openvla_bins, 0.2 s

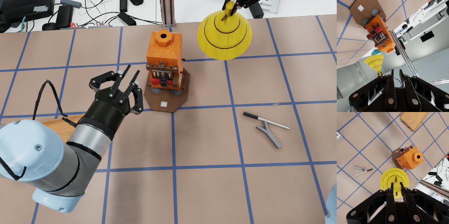R 162 -275 566, -9 37 92, -74 -65 19, 23. L -91 -96 530, 35 -81 48, -82 -51 -26, 21. Camera 798, -5 -42 -91

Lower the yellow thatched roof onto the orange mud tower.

108 120 115 124 133 156 0 128 128 128 128 128 128 62
